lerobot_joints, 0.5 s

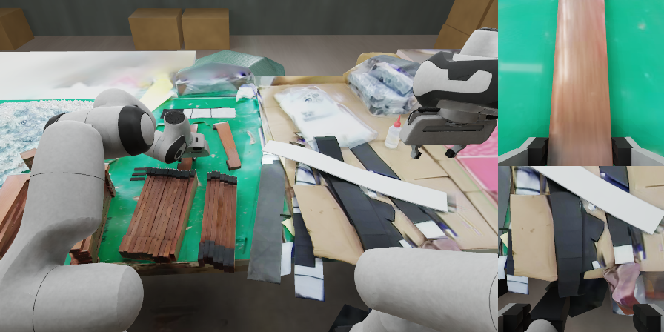R joints -9 -35 -16 -147 -10 111 25, 320 -470 366, -3 1 -100, 1 -100 -2, 78. L joints 2 57 -8 -87 28 163 16, 750 225 22, 35 1 -94, 4 -100 0, 47. Camera -218 24 800, 76 -5 -65, -6 -100 1
{"right_j1.pos": -9.2, "right_j2.pos": -35.1, "right_j3.pos": -16.1, "right_j4.pos": -146.8, "right_j5.pos": -9.6, "right_j6.pos": 110.7, "right_j7.pos": 25.4, "right_grip.pos": 100, "left_j1.pos": 2.4, "left_j2.pos": 56.8, "left_j3.pos": -8.4, "left_j4.pos": -87.1, "left_j5.pos": 27.7, "left_j6.pos": 162.7, "left_j7.pos": 16.5, "left_grip.pos": 60}

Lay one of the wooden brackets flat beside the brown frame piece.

{"right_j1.pos": -9.2, "right_j2.pos": -35.1, "right_j3.pos": -16.1, "right_j4.pos": -146.8, "right_j5.pos": -9.6, "right_j6.pos": 110.7, "right_j7.pos": 25.4, "right_grip.pos": 100, "left_j1.pos": 2.4, "left_j2.pos": 56.7, "left_j3.pos": -8.5, "left_j4.pos": -87.0, "left_j5.pos": 27.7, "left_j6.pos": 162.5, "left_j7.pos": 16.6, "left_grip.pos": 44}
